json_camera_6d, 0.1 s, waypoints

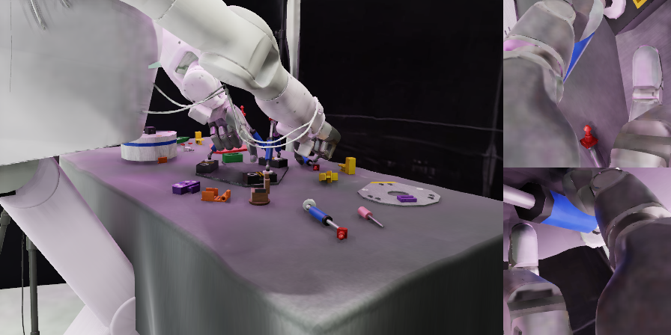R 159 -19 1245, -12 78 61, -92 15 -37, 29, tips -50 -78 196, -48 -116 195, -27 -78 95, -8 -80 90, 11 -87 79. L 0 -28 1059, 37 81 -45, 3 48 88, 29, tips -50 76 193, -49 114 193, -30 81 94, -8 84 90, 10 90 79. Camera 267, 0 -98 -22
{"right": {"position": [0.159, -0.019, 1.245], "rotation": [0.383, 0.605, -0.698, -0.916, 0.148, -0.373], "gripper": 0.029, "thumb": [-0.050, -0.078, 0.196], "index": [-0.048, -0.116, 0.195], "middle": [-0.027, -0.078, 0.095], "ring": [-0.008, -0.080, 0.090], "little": [0.011, -0.087, 0.079]}, "left": {"position": [0.000, -0.028, 1.059], "rotation": [-0.927, 0.341, -0.155, 0.028, 0.475, 0.880], "gripper": 0.029, "thumb": [-0.050, 0.076, 0.193], "index": [-0.049, 0.114, 0.193], "middle": [-0.030, 0.081, 0.094], "ring": [-0.008, 0.084, 0.090], "little": [0.010, 0.090, 0.079]}}

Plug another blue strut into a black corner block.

{"right": {"position": [0.158, -0.016, 1.246], "rotation": [0.391, 0.604, -0.694, -0.912, 0.153, -0.381], "gripper": 0.011, "thumb": [-0.046, -0.086, 0.192], "index": [-0.045, -0.107, 0.193], "middle": [-0.027, -0.078, 0.095], "ring": [-0.008, -0.080, 0.090], "little": [0.011, -0.087, 0.079]}, "left": {"position": [0.000, -0.028, 1.060], "rotation": [-0.927, 0.341, -0.156, 0.027, 0.476, 0.879], "gripper": 0.032, "thumb": [-0.050, 0.076, 0.193], "index": [-0.049, 0.114, 0.193], "middle": [-0.030, 0.081, 0.094], "ring": [-0.008, 0.084, 0.090], "little": [0.010, 0.090, 0.079]}}
